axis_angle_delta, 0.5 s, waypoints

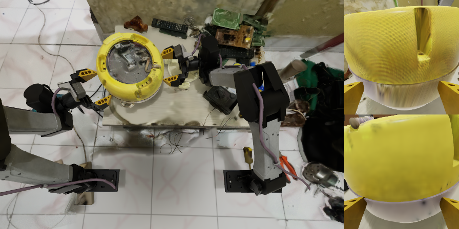R 430 30 109, -17 98 -1, 98 17 7, 94. L 345 261 127, 53 -85 -5, -83 -51 -25, 94. Camera 91 -4 644, 27 0 -96, 0 -100 0

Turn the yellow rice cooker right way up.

right position: 1.1 0.3 -1.2; rotation: 0.06 -0.86 0.51 3.9; gripper: 9.4
left position: 0.8 1.1 -2.3; rotation: -0.03 -0.14 -0.99 1.8
